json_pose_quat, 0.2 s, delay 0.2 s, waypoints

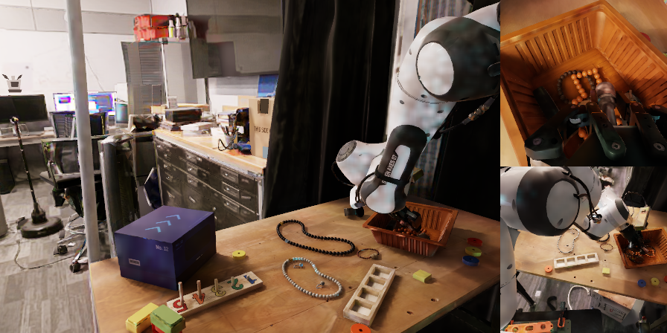R 451 -475 45, -31 -64 -71, -92 40 3, 25. Camera 128 478 466, 70 -67 -25, -69 -72 -3
{"arm": {"position": [0.451, -0.475, 0.045], "rotation": [0.329, 0.510, -0.770, 0.196], "gripper": 0.025}}

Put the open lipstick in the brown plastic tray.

{"arm": {"position": [0.458, -0.475, 0.039], "rotation": [0.322, 0.512, -0.768, 0.212], "gripper": 0.040}}
